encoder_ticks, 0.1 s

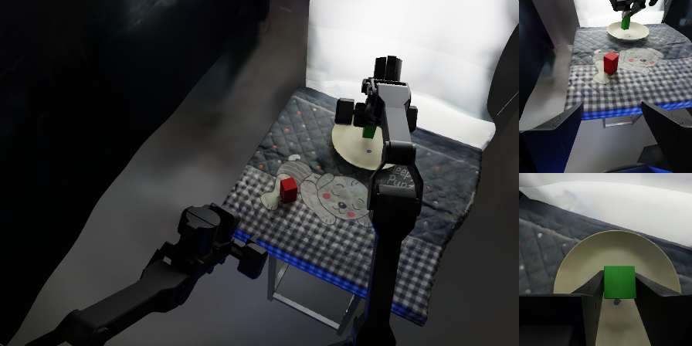R joints -25 137 121 -42 0 0, 535 -499 81, 47 -22 -86, -43 -90 0, 24. L joints -47 97 52 12 2 1, 313 -99 119, 54 -64 -55, -76 -65 1, 71. Camera -123 -13 959, 55 -16 -82, -28 -96 0
1767,3611,3423,1566,2051,2052,24,1513,3154,2640,2184,2076,2058,71

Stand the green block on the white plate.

1768,3611,3418,1575,2055,2055,12,1513,3154,2640,2184,2076,2058,72
